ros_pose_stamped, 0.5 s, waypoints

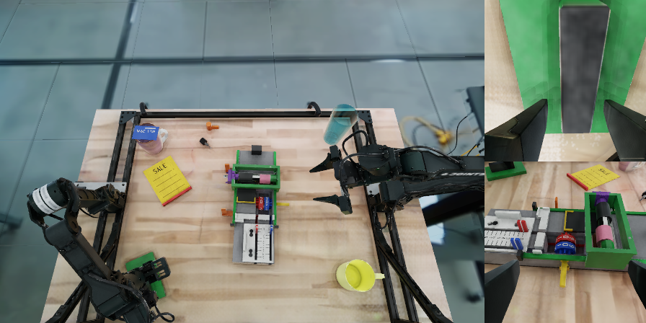R 5 -197 194, -1 85 -53, 100 2 0, 81. L -223 324 36, 24 11 -97, -41 91 0, 41. Camera -262 10 937, 42 0 -91, 0 -100 -1
right_pose: {position: {x: 0.0049, y: -0.1966, z: 0.1942}, orientation: {x: -0.612, y: -0.623, z: -0.341, w: 0.347}}
right_gripper: {position: 0.0807}
left_pose: {position: {x: -0.2225, y: 0.3237, z: 0.0360}, orientation: {x: -0.207, y: 0.969, z: 0.027, w: 0.129}}
left_gripper: {position: 0.0414}

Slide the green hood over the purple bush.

right_pose: {position: {x: 0.0048, y: -0.1965, z: 0.1943}, orientation: {x: -0.612, y: -0.623, z: -0.341, w: 0.347}}
right_gripper: {position: 0.0808}
left_pose: {position: {x: -0.2201, y: 0.3245, z: 0.0273}, orientation: {x: -0.207, y: 0.969, z: 0.027, w: 0.130}}
left_gripper: {position: 0.0000}
